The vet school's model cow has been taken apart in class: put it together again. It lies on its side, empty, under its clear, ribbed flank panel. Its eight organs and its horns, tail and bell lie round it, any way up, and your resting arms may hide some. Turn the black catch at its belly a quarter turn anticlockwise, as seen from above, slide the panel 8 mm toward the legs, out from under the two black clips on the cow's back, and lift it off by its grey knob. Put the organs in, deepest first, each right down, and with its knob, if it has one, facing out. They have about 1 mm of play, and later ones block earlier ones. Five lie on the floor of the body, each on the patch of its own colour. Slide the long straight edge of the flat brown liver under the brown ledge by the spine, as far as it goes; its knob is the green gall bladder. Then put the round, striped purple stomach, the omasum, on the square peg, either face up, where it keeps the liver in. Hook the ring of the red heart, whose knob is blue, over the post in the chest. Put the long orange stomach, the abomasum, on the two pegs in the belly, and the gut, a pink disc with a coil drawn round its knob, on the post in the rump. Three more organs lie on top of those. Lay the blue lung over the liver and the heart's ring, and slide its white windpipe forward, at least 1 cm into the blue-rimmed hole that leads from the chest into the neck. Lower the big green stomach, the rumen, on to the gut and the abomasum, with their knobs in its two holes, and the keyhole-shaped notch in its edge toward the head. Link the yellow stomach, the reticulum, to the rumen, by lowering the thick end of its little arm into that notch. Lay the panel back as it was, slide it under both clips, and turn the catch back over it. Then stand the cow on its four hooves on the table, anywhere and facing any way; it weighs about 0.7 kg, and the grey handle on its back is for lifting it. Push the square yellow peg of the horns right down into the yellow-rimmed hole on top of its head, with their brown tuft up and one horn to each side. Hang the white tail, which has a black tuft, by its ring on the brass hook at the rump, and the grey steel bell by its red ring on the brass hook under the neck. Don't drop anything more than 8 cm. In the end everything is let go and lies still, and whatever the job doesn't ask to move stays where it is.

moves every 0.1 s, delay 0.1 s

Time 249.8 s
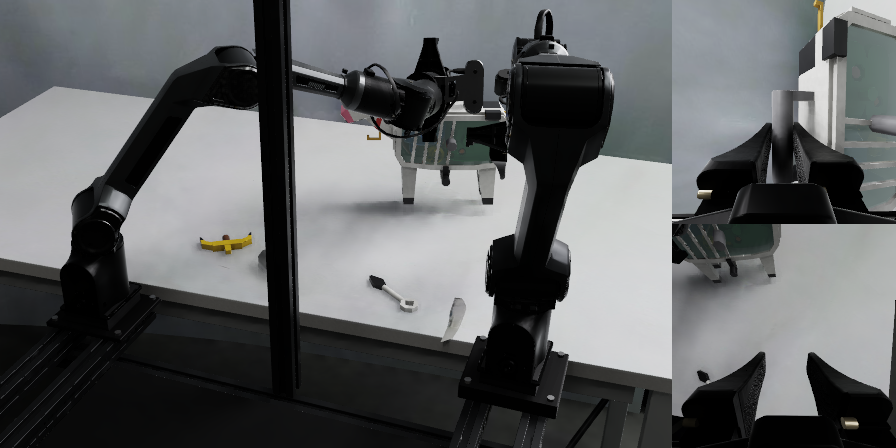C529 R565643542507589546599500485044 L543633601539530587500594467021

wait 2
L500505500501498500490
L500509501502497500490
L499511502503496501490
L500514501503497501490
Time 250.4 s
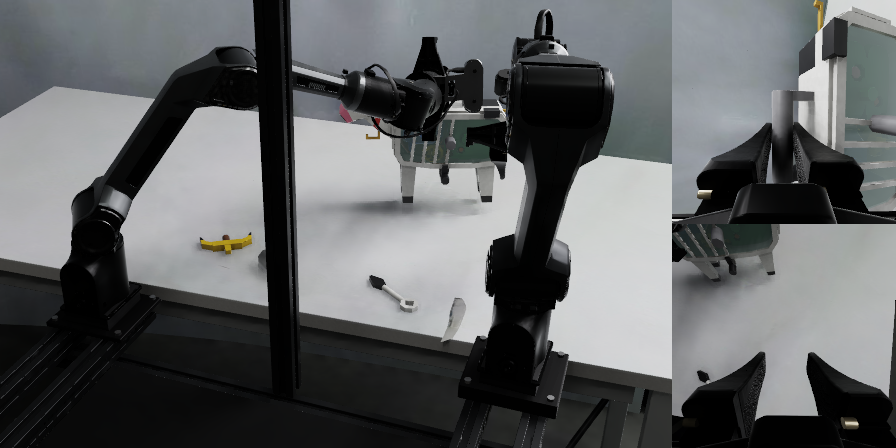C529 R565643542507589546599500485044 L542632601537529588501595469021

L502515499
L503513498
L503513497
L502514497
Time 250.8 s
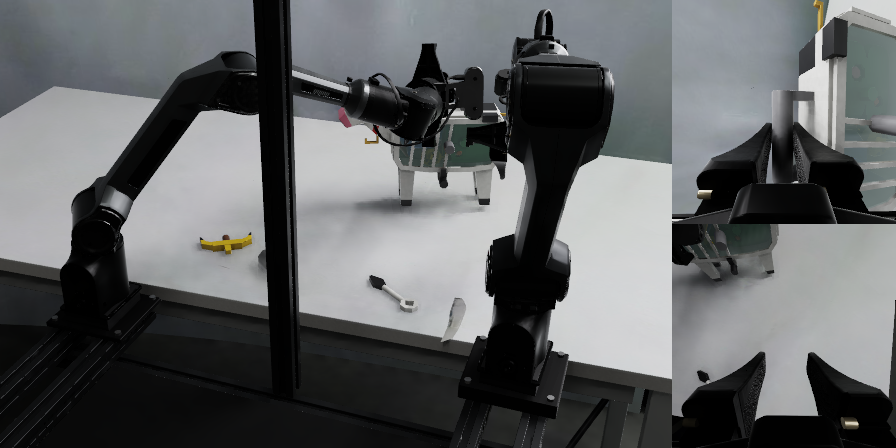C529 R565643542507589546599500485044 L542635602535527590501596471021

L502513497
L501512497
L501511497
L501511497
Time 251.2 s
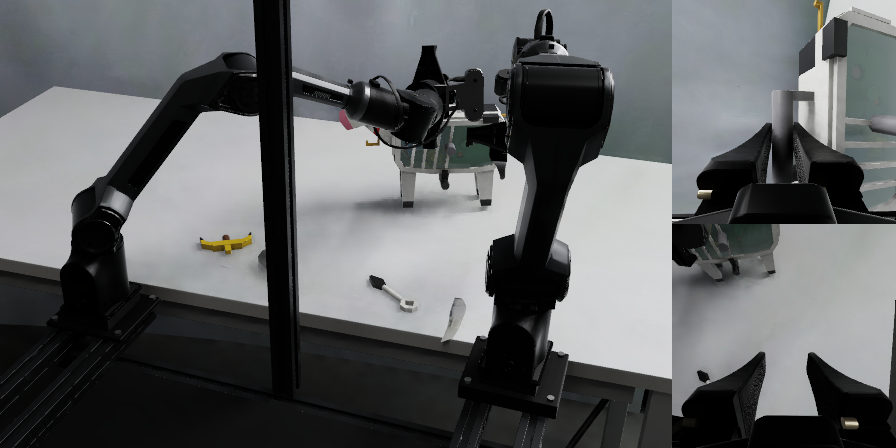C529 R565643542507589546599500485044 L542635602535527590502596471021

L501510497
L501510497
L501509498
L500507498
L500503499
L500503500
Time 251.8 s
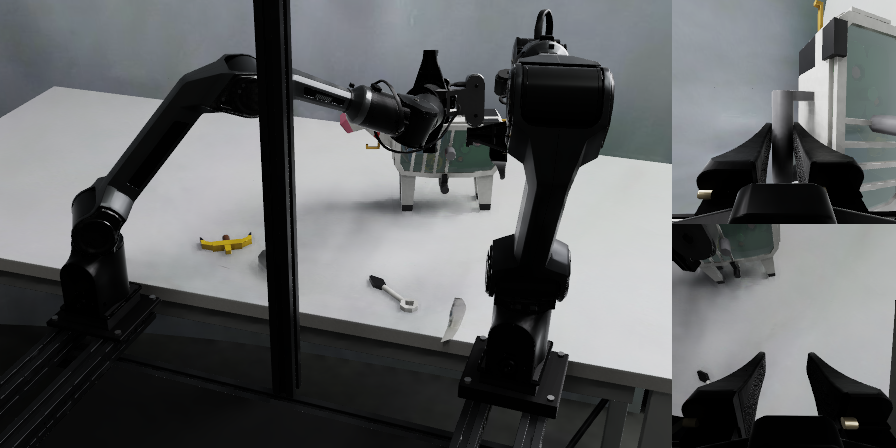C529 R565643542507589546599500485044 L543637602535527590501596471021

L500503500
L499503500
L499503500
L500503500
L500503500
L500502500
L500502500
L500502500
L500502500
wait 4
R498499486 L500501500500500500516
R496498472 L500501500500500500516
R494500460 L496499489500500500512
R493502455 L493499477
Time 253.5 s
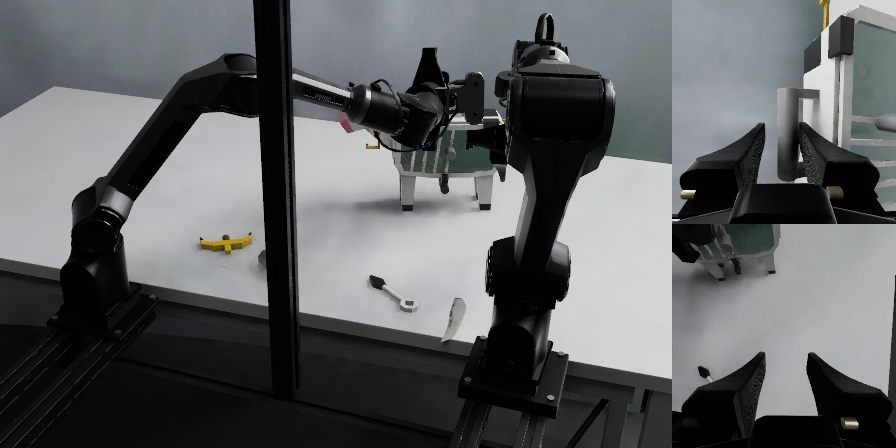C529 R565642538507588547599500485044 L542635602534525591501596473035

R495503465 L493502477
R497502480 L488501473496500500500
R499501491 L481504471494498500500
R499500496 L484508477494498501500
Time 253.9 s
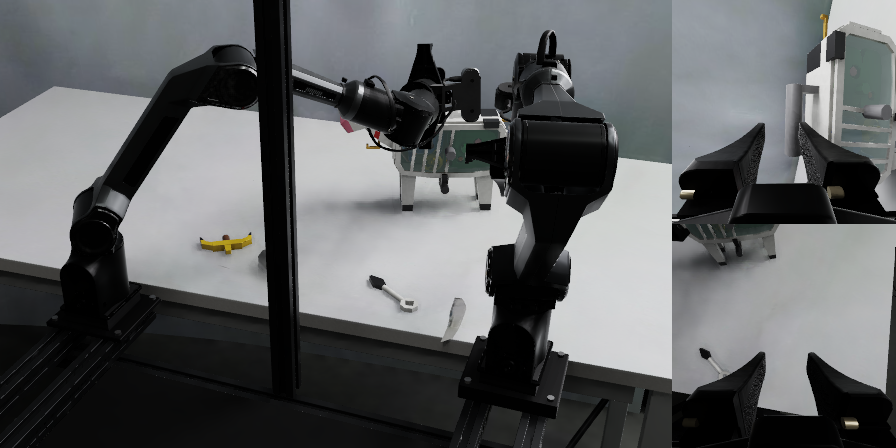C529 R563643528507588547599500485044 L539631594535524591503596473036

R500500497 L476514483488495499540
R500500497 L468519489482492498540
R500500497 L460523488477490497540
R499500497 L457525486476490496528
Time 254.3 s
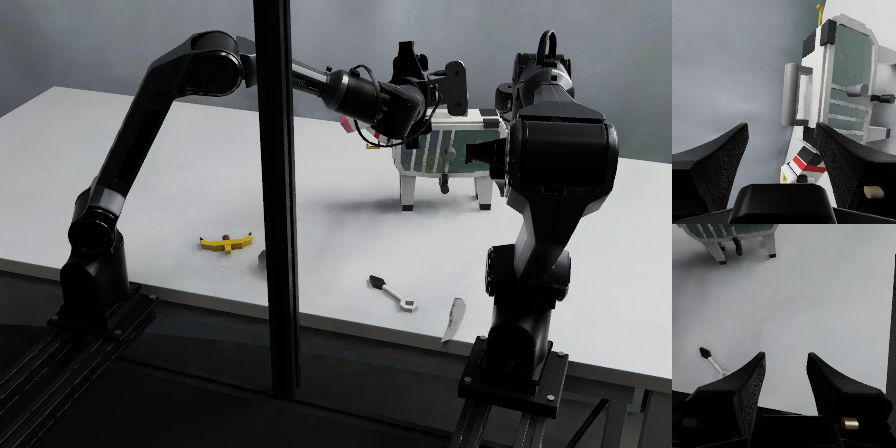C529 R563643528507588546599500485044 L531630588530533590508593463077

R499500498 L458527482476490496515
L459528480476490496500
L473524484482493498500
L474523482483494498500
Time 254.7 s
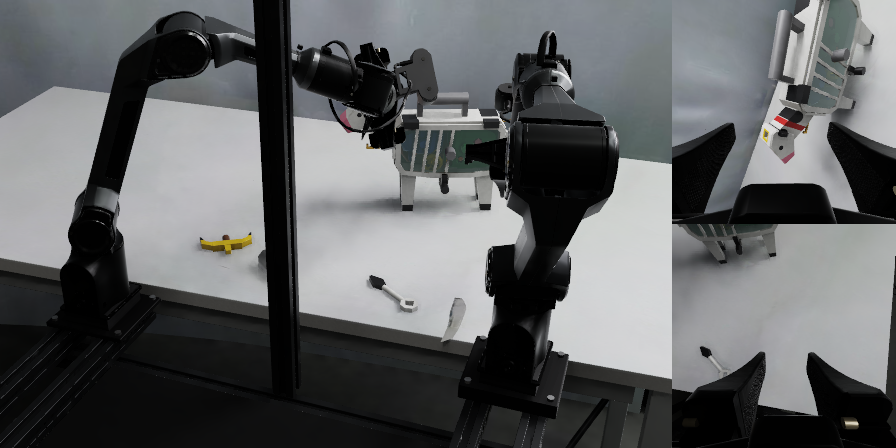C529 R563643527507588546599500485044 L517633584522551583520581445098

L470524478481493498500
L475522481484494499500
L475522478483494498500
L472524474481494498500
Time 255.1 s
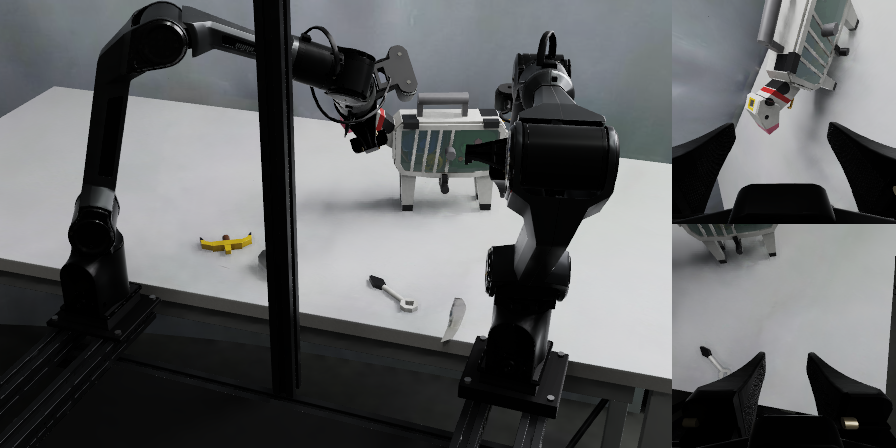C529 R563643527507588546599500485044 L508636578518562576528571435098

L477522477484495498500
L474524477482493498500
L470527477481491499500
L477524482484492500500
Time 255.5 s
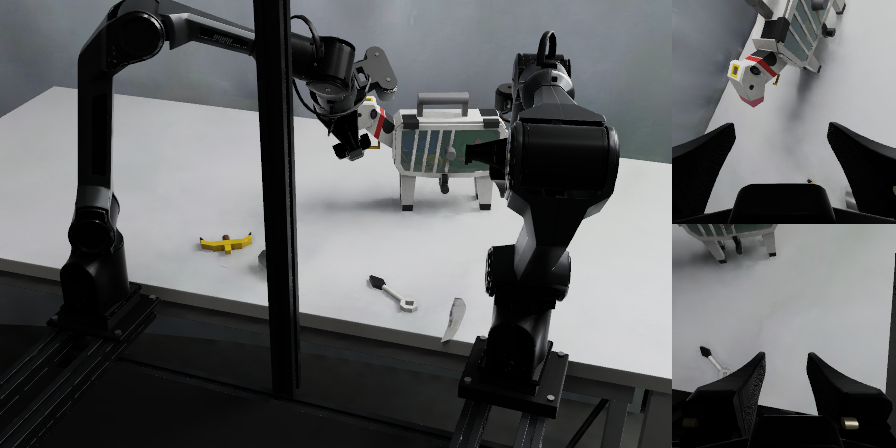C529 R563643527507588546599500485044 L500639572516573566536558427098

L475526488484490500500
L471529492483487500500
L466533495482484501500
L466534497482482501500
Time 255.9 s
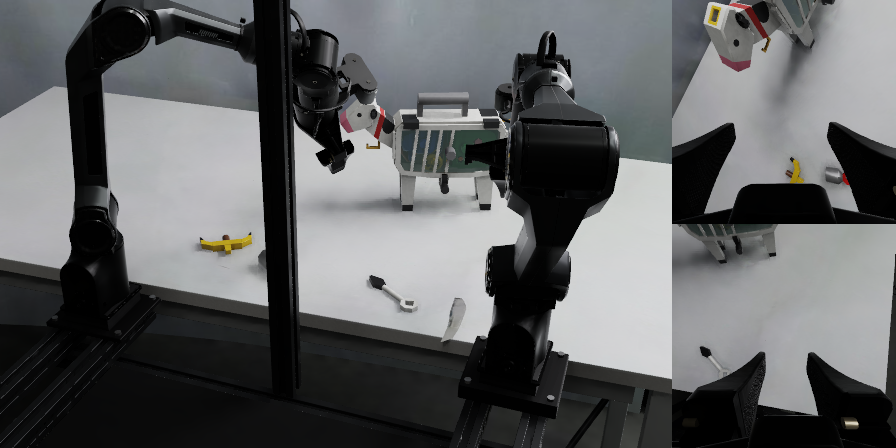C529 R563643527507588546599500485044 L491644569509583556546546424098

L467534499482481501500
L468533501483480501500
L470531500483480501500
L470531499483479501500
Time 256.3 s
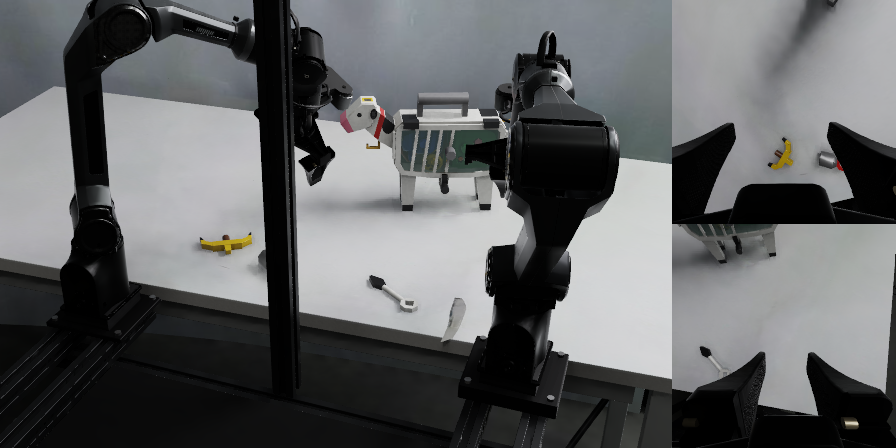C529 R563643527507588546599500485044 L480651570498591542562534429098

L471531497483479500500
L472532496483479500500
L474531494483479500500
L476530492484479500500
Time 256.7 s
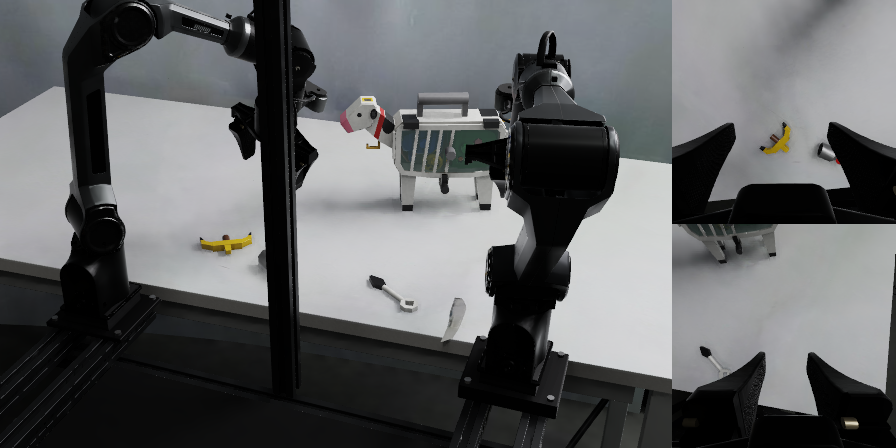C529 R563643527507588546599500485044 L471657572491596527578523442098

L478528491484479499500
L479527490484479498500
L480525490484479498500
L482524489484479497500
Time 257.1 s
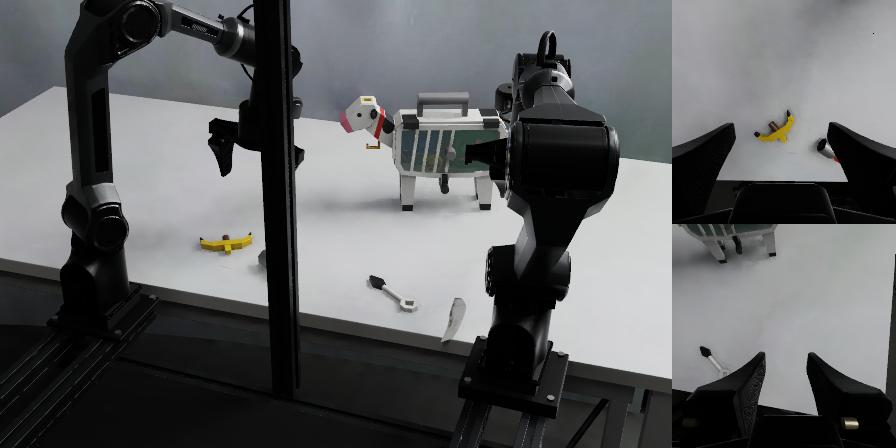C529 R563643527507588546599500485044 L463662571489599511590515458098

L484523489484478497500
L485522488484478496500
L491518489488485497500
L492516489488485497500
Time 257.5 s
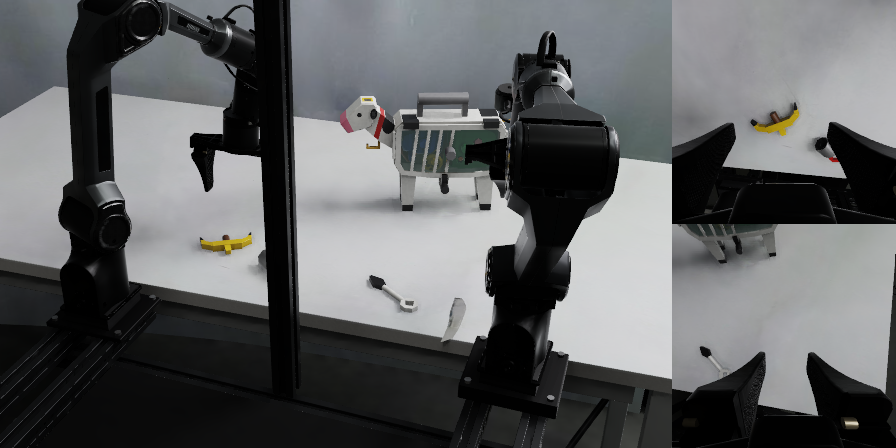C529 R563643527507588546599500485044 L458666570492600496597507479098

L493515490488484497500
L494514490489486497500
L493514489489485497500
L493514488488484497500
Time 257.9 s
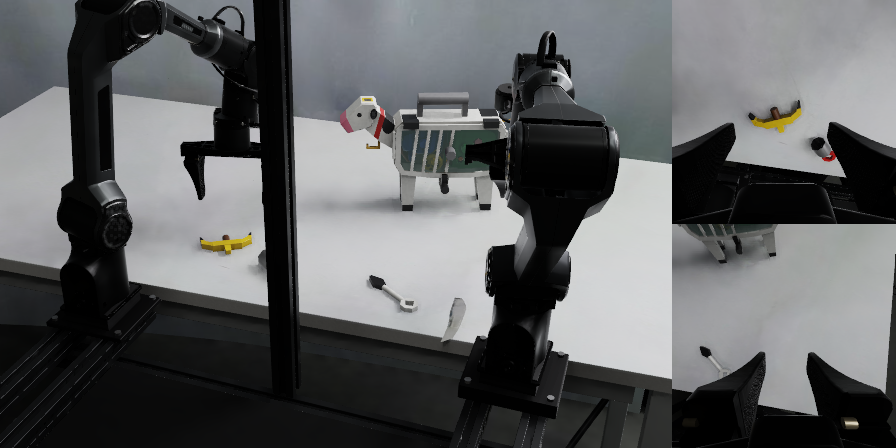C529 R563643527507588546599500485044 L455667570498599489600502493098

L494513489488485497500
L494513490488483496500
L494512489486480495500
L496511489488485497500
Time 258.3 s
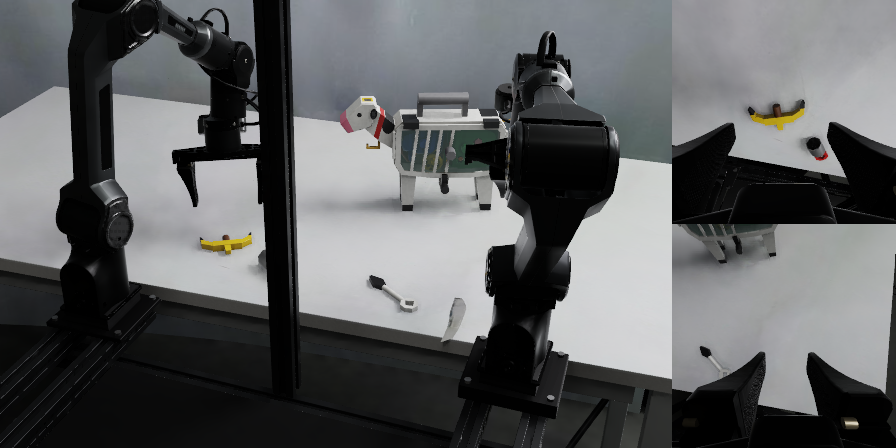C529 R563643527507588546599500485044 L453669569505598481600497509098

L499510490491491498500
L500508490493496500500
L500508490494498500500
L500508490494498500500
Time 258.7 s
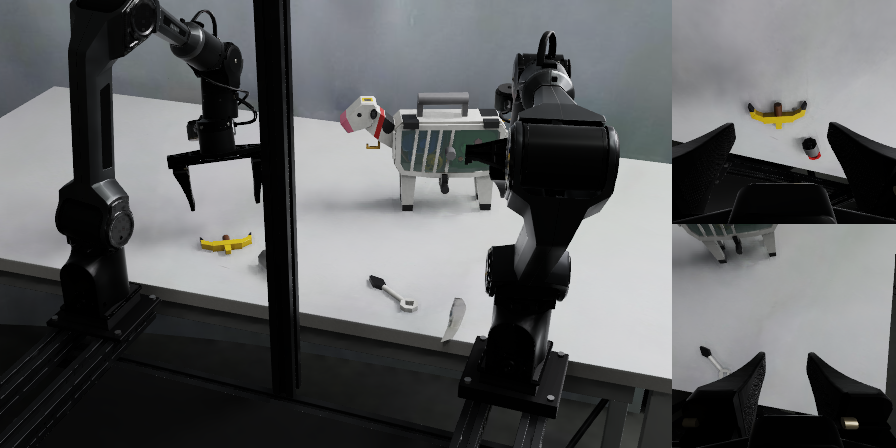C529 R563643527507588546599500485044 L452669569509597478598495518098

L500508490494498500500
L500506492495499500500
L500504495497499500500
L500501498
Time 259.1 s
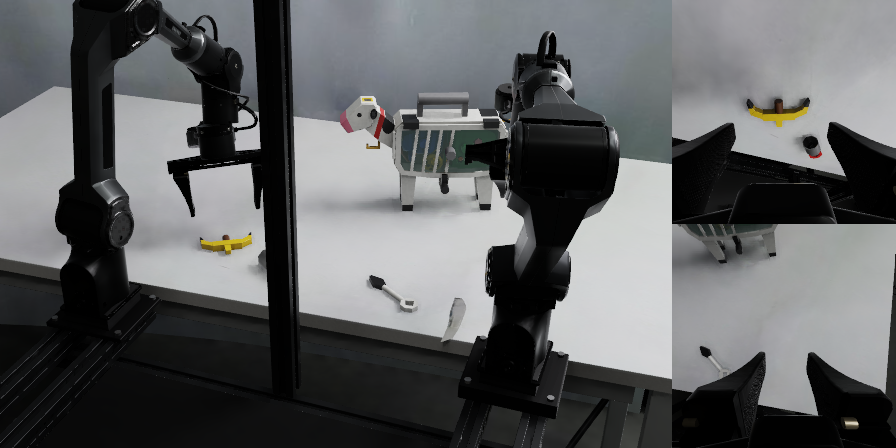C529 R563643527507588546599500485044 L452671567509596474598496520098

hold
hold
hold
L499510501497501501500
L498518503495501502500
